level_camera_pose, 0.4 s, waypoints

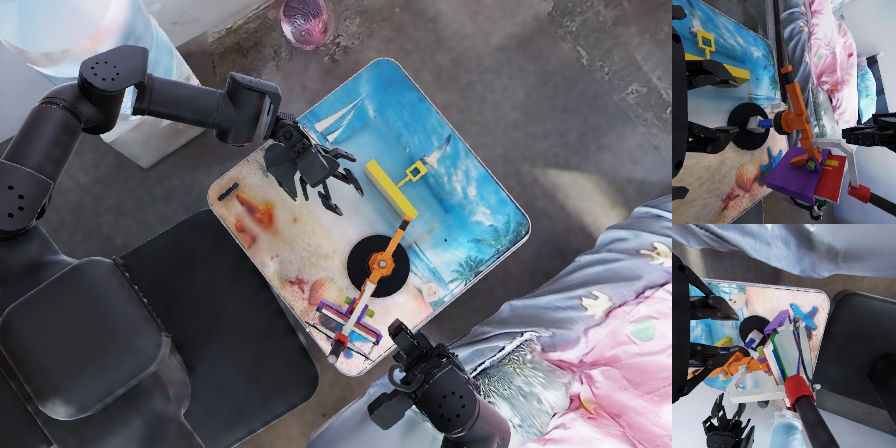R 125 1257 -59, -22 89 41, -67 -44 59, 31. L 25 1337 210, 61 53 -60, -77 20 -61, 52. Camera 1497, 0 99 12, 100 0 0
R531814235478589541433456559031 L506834302561553440423520439052

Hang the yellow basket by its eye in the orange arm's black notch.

R531814235478589541433456560032 L513849331562569462435518426052
